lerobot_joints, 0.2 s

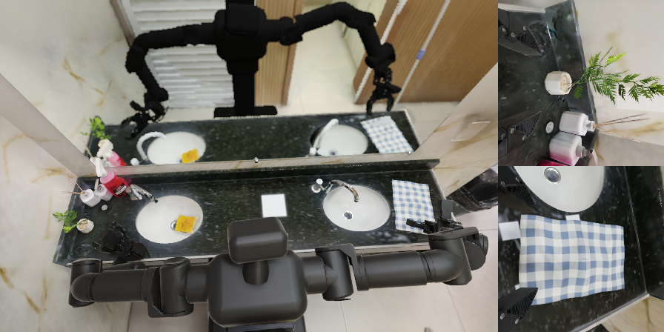R joints -11 -108 75 -75 -109 2 27, 247 -773 64, 48 -10 -87, -21 -98 0, 108. L joints 147 95 78 -102 95 -67 63, 278 694 61, 43 85 -31, 89 -45 1, 87. Camera -95 13 1272, 49 -1 -87, -5 -100 -1
{"right_j1.pos": -11.1, "right_j2.pos": -108.3, "right_j3.pos": 75.0, "right_j4.pos": -75.2, "right_j5.pos": -108.9, "right_j6.pos": 1.5, "right_j7.pos": 27.1, "right_grip.pos": 100, "left_j1.pos": 147.4, "left_j2.pos": 94.6, "left_j3.pos": 77.8, "left_j4.pos": -101.6, "left_j5.pos": 95.3, "left_j6.pos": -67.0, "left_j7.pos": 63.5, "left_grip.pos": 81}

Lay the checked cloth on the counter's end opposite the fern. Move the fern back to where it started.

{"right_j1.pos": -12.6, "right_j2.pos": -120.6, "right_j3.pos": 84.7, "right_j4.pos": -92.8, "right_j5.pos": -114.1, "right_j6.pos": -10.7, "right_j7.pos": 24.7, "right_grip.pos": 100, "left_j1.pos": 147.4, "left_j2.pos": 94.6, "left_j3.pos": 77.8, "left_j4.pos": -101.6, "left_j5.pos": 95.3, "left_j6.pos": -67.0, "left_j7.pos": 63.5, "left_grip.pos": 82}
